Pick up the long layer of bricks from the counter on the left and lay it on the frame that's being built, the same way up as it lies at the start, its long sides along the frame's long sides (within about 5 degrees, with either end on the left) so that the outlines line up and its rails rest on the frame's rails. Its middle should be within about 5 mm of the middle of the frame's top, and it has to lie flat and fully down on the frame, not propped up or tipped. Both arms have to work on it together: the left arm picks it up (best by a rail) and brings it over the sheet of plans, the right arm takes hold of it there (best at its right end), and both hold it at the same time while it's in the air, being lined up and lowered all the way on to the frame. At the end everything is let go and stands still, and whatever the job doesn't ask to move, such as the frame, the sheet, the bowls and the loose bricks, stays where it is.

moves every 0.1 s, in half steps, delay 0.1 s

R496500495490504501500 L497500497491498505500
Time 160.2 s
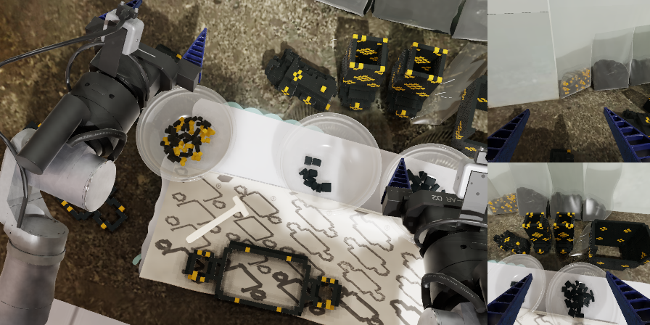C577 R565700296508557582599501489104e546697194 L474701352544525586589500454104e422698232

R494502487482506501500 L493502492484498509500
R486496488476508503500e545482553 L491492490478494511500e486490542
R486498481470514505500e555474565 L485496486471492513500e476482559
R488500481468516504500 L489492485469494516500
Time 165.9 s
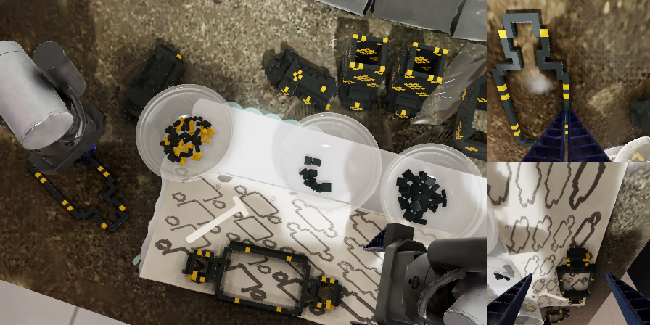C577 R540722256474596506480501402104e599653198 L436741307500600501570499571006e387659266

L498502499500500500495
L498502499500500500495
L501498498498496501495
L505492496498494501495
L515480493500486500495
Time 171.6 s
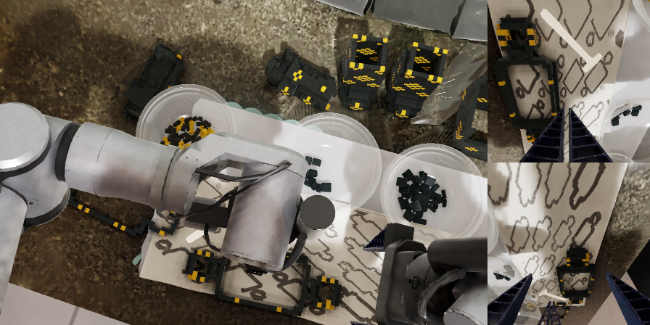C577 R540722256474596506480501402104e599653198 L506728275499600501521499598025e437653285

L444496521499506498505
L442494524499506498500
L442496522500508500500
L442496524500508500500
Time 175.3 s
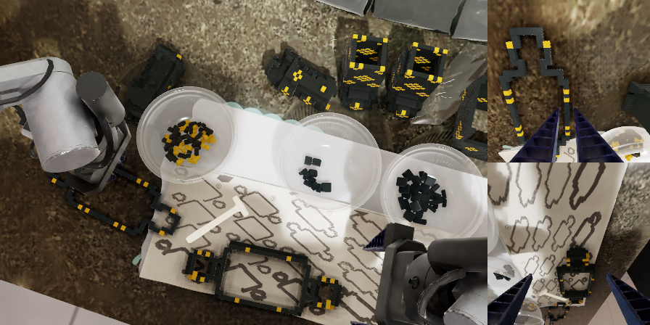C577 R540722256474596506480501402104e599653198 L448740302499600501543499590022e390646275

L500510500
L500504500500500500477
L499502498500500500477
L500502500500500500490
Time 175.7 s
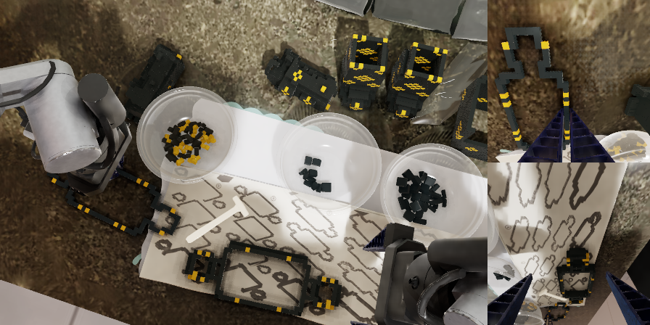C577 R540722256474596506480501402104e599653198 L448741302499600501543499590006e391647275

L500502500500500500495
L500502500500500500495
L500502500500500500495
L501496498
L501492496
L503480491
L503468489
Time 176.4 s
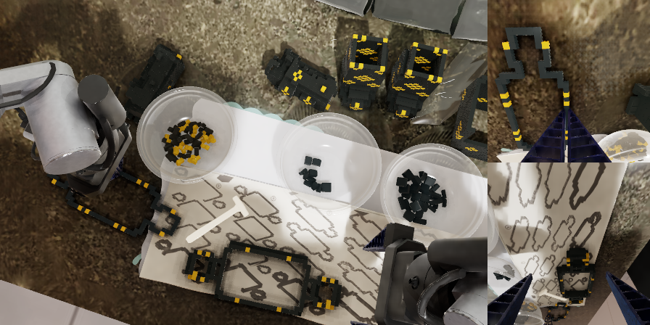C577 R540722256474596506480501402104e599653198 L447740300499600500543500590006e390645275

L507456488
L507450488
L507446489
L506446492
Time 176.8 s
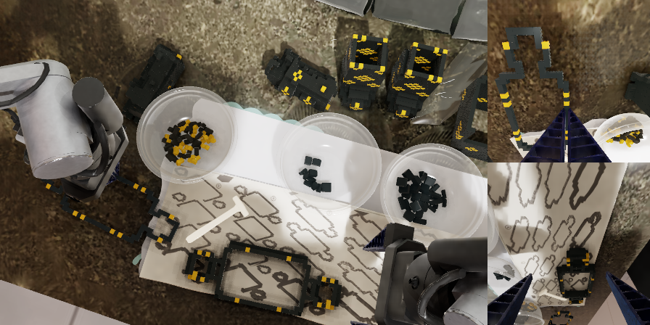C577 R540722256474596506480501402104e599653198 L448731297499600500543500590006e388642274

L506468498
L504488501
L502496501
L502496501
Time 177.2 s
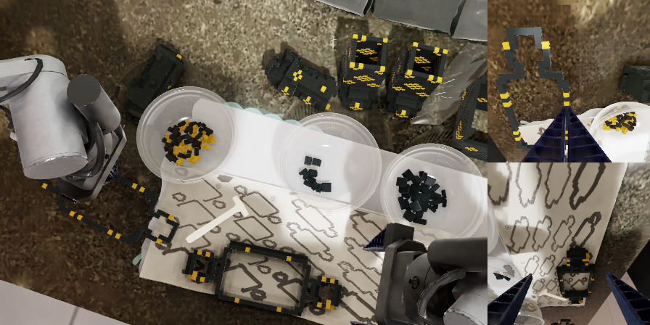C577 R540722256474596506480501402104e599653198 L448727297499600501543500590006e388639274

L502496501
L502496501
L502496501
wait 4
L515496493500496500494
L531492486500494500494
L552490480500494500494
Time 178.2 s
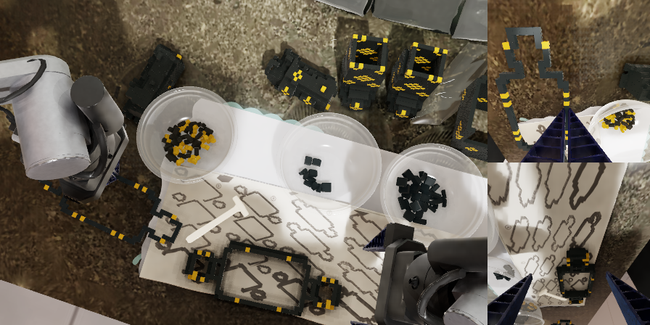C577 R540722256474596506480501402104e599653198 L452726296499600500540500591006e390640276

L560490478500490500494
L565494474502492499494
L563496473502492499494
L564498470500494500494
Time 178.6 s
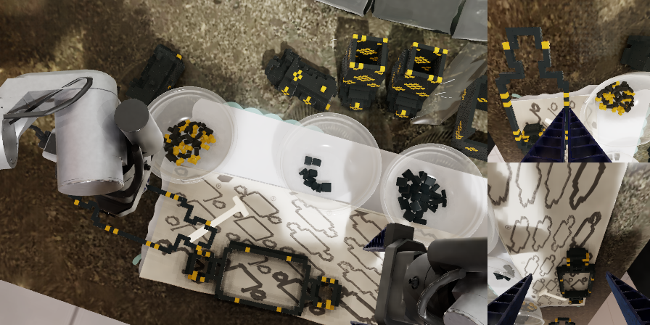C577 R540722256474596506480501402104e599653198 L465724291500600501533499594006e398644280

L563500473500494500494
L563502474500494500494
L564504476501494502494e563530514
L564504476501494502494e566528511
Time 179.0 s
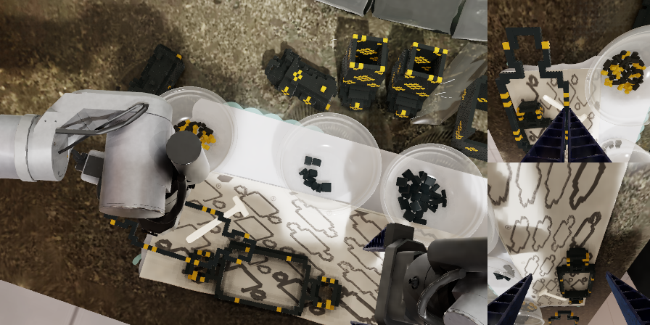C577 R540722256474596506480501402104e599653198 L478724285499600501529499596006e410649284

L565504474500494500494
L562506477500494500494
L561510475500494500494
L556510479
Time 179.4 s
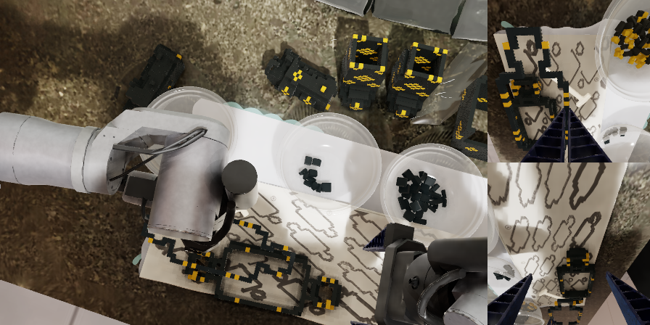C577 R540722256474596506480501402104e599653198 L492725280500600501524499597006e423653285

L547510482501496502494
L536508489
L519506494e525488505
L515506495e518486505
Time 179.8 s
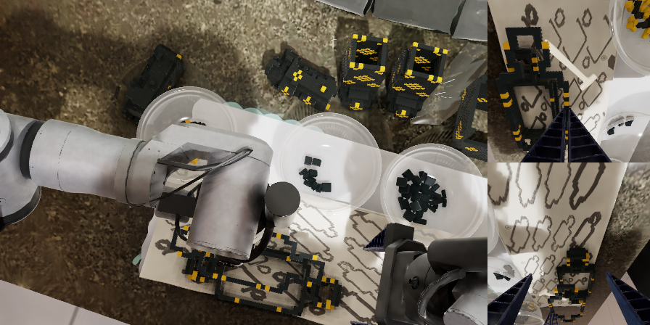C577 R540722256474596506480501402104e599653198 L500726276499600501522499597006e432655285

L515506495
L519508492500498500494
L515508495
L513506496
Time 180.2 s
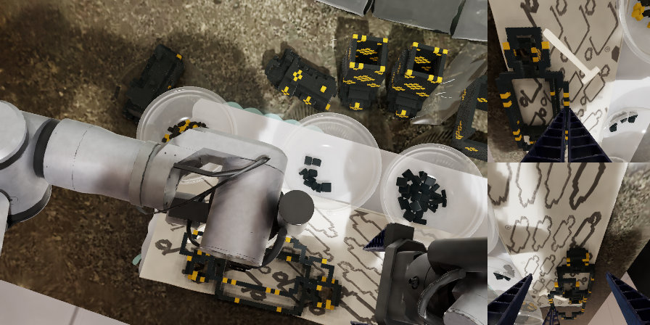C577 R540722256474596506480501402104e599653198 L503727275499600501522499598006e436654285

L513504496
L511506497
L511506497e515490502
L506504500e511488503
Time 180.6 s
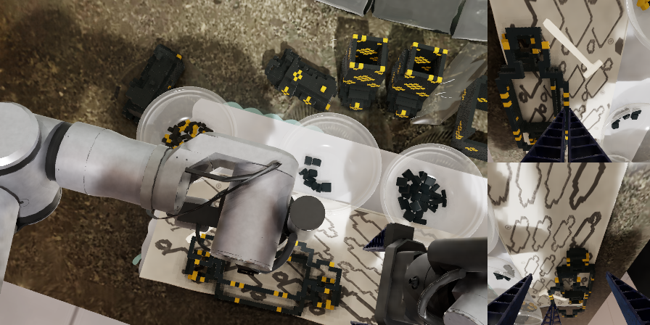C577 R540722256474596506480501402104e599653198 L506728274499600501521499598006e438654285

hold
hold
hold
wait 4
R483506505500500500481
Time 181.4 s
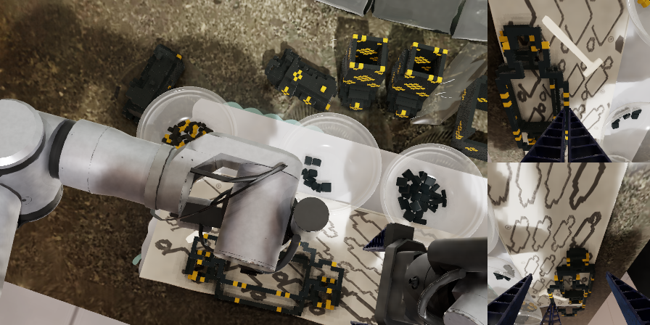C577 R540722256474596506480501402104e599654199 L506728274499600501521499598006e439653285

R467510510500500500481
R471506507500500500489
R477506507500500500482
R475508508500500500483
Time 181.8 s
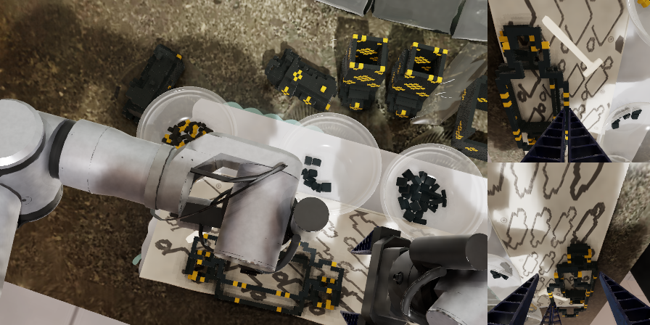C577 R535724257475597507479501402078e597656202 L506728274499600501521499598006e439653285

R476508505501500502490
R483508505
R485508505
R487508504
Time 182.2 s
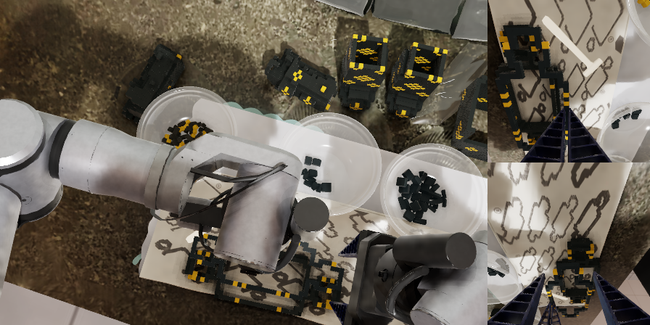C577 R531725258474596507479501402069e596659204 L506728274499600501521499598006e439653285

R490508503
R490508503
R492506502
R495504504
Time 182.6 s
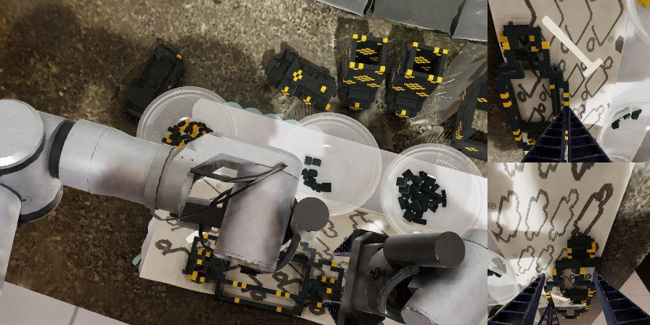C577 R530727259474596507479501402069e595660205 L506728274499600501521499598006e439653285

R497504503
R496502501500500500464
R498502501500500500465
R498500501500500500478
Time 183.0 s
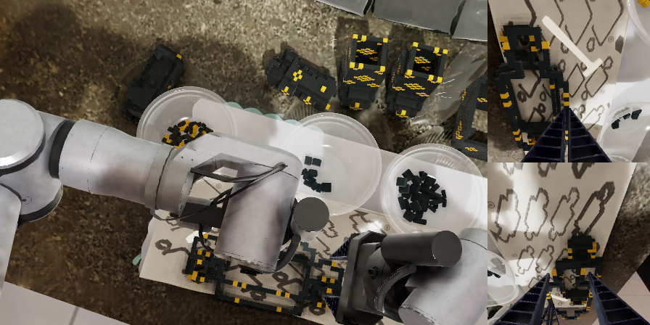C577 R530727259474596507479501402045e594660205 L506728274499600501521499598006e439653285

R498500501500500500489
R496500501500500500489
R498500501500500500489
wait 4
R497502490 L499504490
R497506482 L496508480
R496510474 L496514472
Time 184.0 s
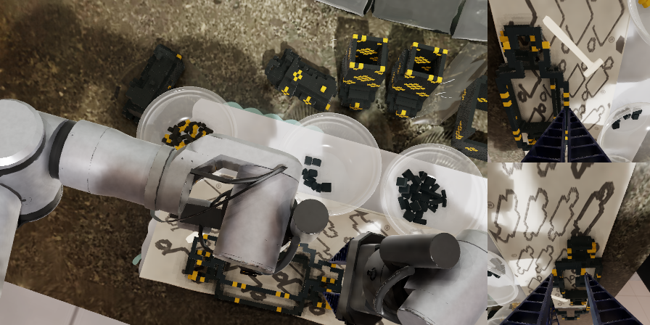C577 R529728258474596507479502402045e594661204 L506728273499600502521499598006e439653285

R496514472 L496516472
R497510482 L496512480
R497510490 L497512489
R498514494 L498516494500498500495
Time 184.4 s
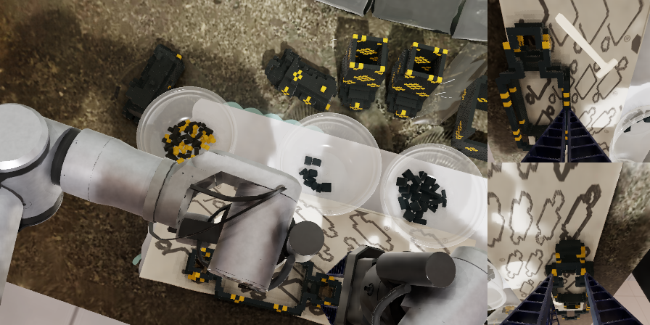C577 R529730254474596507479502402045e595661201 L505731269499600502521499598006e439655284

R498512494 L498514492
R499512498 L497512497
R500512500 L498514499
R499512498 L499514498
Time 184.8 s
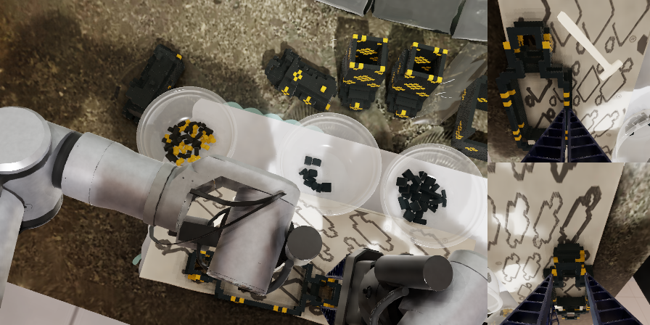C577 R529732254474596507479502402045e595662201 L505733269499600501520499598006e439656284

R500512500 L499514498
R500512500 L498514501
R500508500 L498510499
R500508500 L498508499
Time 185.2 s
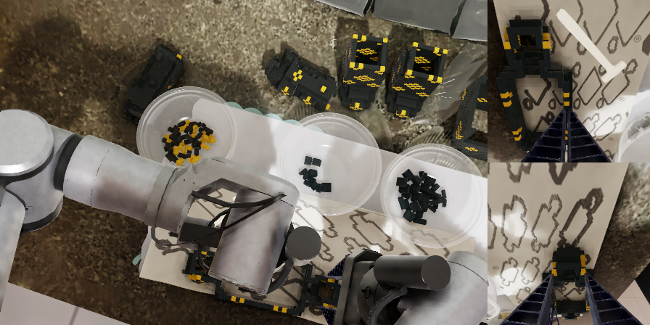C577 R529734254474596507479501402045e594663200 L505735268499600501521499598006e439657284

R500508500 L498510499
R499506498 L499508498
R500504500 L499506498
L498504499
